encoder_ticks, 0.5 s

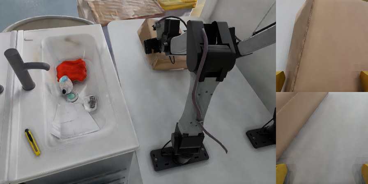R joints 10 120 59 24 -9 -10, 501 -81 21, 75 29 -59, 39 -92 3, 94. L joints -8 110 61 13 -2 -13, 506 133 79, 81 -6 -59, 3 -99 15, 94. Camera -169 448 670, 56 -21 -80, -23 -97 9
2159,3411,2718,2316,1947,1936,94,1956,3298,2737,2198,2022,1902,94

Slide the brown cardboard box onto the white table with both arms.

2159,3387,2719,2320,1928,1938,94,1950,3286,2724,2196,2034,1896,94
